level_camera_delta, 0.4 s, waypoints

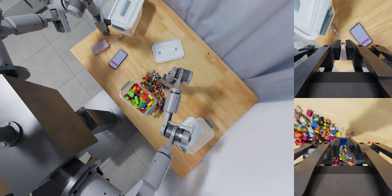R 144 1034 223, 0 100 0, 84 0 -54, 16. L -256 873 562, 4 99 13, 18 12 -98, 12. Camera 1100, 1 99 13, 100 -1 0

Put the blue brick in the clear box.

R456400481501500500484 L588526454509550496501
